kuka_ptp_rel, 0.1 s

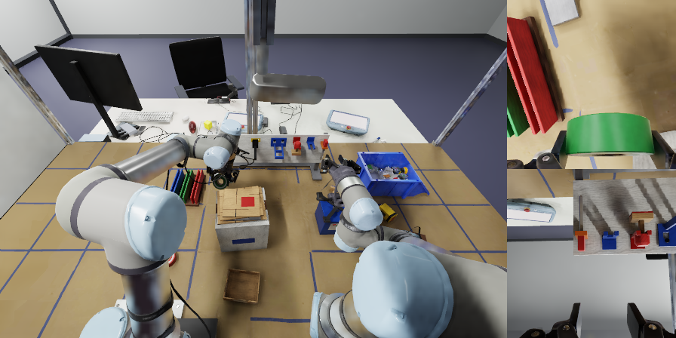R joints 75 -96 145 -215 -76 177, 526 -310 348, 97 -2 -25, 3 100 0, 46. L joints -105 -113 -90 -70 103 -1, 570 145 154, -1 23 -97, -25 -94 -22, 72. Camera -70 -12 926, 68 1 -73, 0 -100 0

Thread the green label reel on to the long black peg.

R: GRIP(46.5)
L: PTP_REL {A1 -2.47, A2 -0.82, A3 -0.03, A4 5.04, A5 2.58, A6 -2.75}
L: GRIP(32.5)
